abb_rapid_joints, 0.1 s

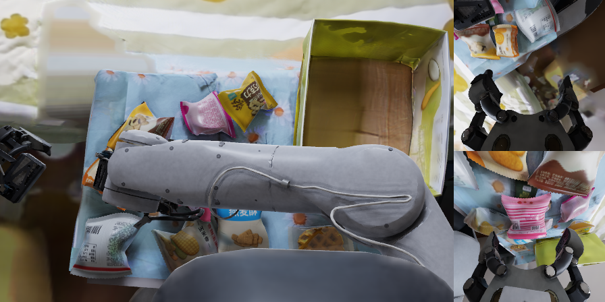R joints -7 -108 -22 -66 -11 10 79, 297 123 98, 8 -14 -99, 98 -15 10, 121. L joints -49 -31 86 -96 93 -36 45, 269 376 173, -24 -41 -88, -87 50 1, 120. Camera 198 33 1054, 16 1 -99, 7 -100 0
T_ROB_R: MoveAbsJ [-7.2,-107.8,-21.7,-66.3,-11.4,9.9,78.9], vmax, fine, tool0;
T_ROB_R: g_MoveTo 120.6;
T_ROB_L: MoveAbsJ [-48.6,-30.6,86.5,-95.7,92.6,-35.7,45.3], vmax, fine, tool0;
T_ROB_L: g_MoveTo 119.9;

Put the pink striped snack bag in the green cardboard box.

T_ROB_R: MoveAbsJ [-7.7,-108.1,-22.2,-65.6,-11.5,9.8,78.3], vmax, fine, tool0;
T_ROB_L: g_MoveTo 120.6;
